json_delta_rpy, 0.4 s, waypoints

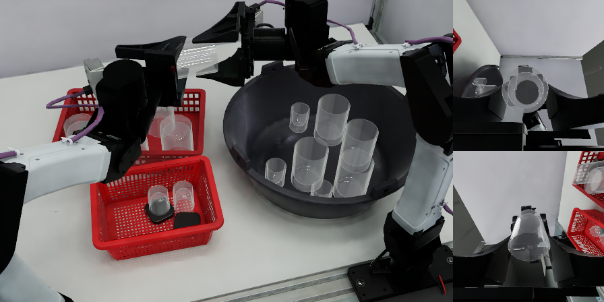R 345 -23 292, 33 94 -5, -8 -3 -100, 66. L 351 17 291, 91 -41 0, 1 3 100, 65. Camera -434 140 885, 67 -18 -72, -26 -97 0

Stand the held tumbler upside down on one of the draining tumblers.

{"right": {"position": {"x": -5.7, "y": -0.4, "z": 17.9}, "rotation": {"roll": 1.2, "pitch": -3.2, "yaw": 0.9}, "grip": 1.00}, "left": {"position": {"x": 3.9, "y": -1.0, "z": 2.0}, "rotation": {"roll": 0.7, "pitch": 0.1, "yaw": -0.2}, "grip": 0.26}}
